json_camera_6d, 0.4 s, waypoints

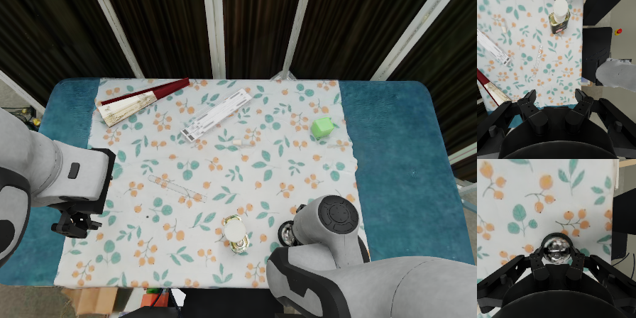R 165 216 760, -2 37 93, -18 91 -37, 59. L -265 80 511, 1 36 93, -5 93 -36, 85. Camera 820, 1 -37 -93
{"right": {"position": [0.165, 0.216, 0.760], "rotation": [0.984, 0.169, -0.048, -0.175, 0.914, -0.366], "gripper": 0.059}, "left": {"position": [-0.265, 0.080, 0.511], "rotation": [0.999, 0.046, -0.028, -0.053, 0.931, -0.362], "gripper": 0.085}}

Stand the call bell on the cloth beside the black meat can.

{"right": {"position": [0.165, 0.220, 0.758], "rotation": [0.982, 0.182, -0.052, -0.188, 0.911, -0.367], "gripper": 0.019}, "left": {"position": [-0.265, 0.080, 0.511], "rotation": [0.999, 0.046, -0.028, -0.053, 0.931, -0.362], "gripper": 0.085}}
